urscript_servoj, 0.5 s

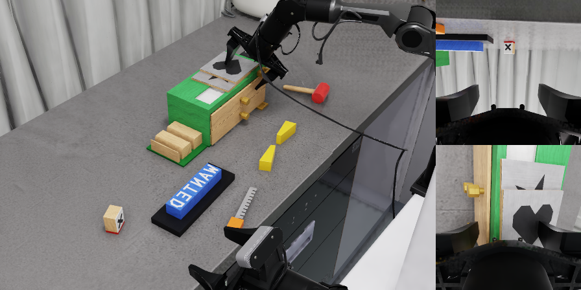R joints 19 112 -102 -5 58 101, 475 -165 114, 46 7 -88, 88 13 47, 89. L joints 0 0 1 7 12 -9, 184 303 105, 99 2 -14, -2 100 -3, 89. Camera -188 752 806, 49 -60 -63, -78 -63 0
servoj([0.3263, 1.9484, -1.7869, -0.0835, 1.0163, 1.7597]) # right
rq_move(0) # right
servoj([-0.0047, -0.0047, 0.0254, 0.1308, 0.2038, -0.1627]) # left
rq_move(0) # left

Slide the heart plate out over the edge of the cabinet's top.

servoj([0.3201, 1.9545, -1.7869, -0.0690, 1.0065, 1.7608]) # right
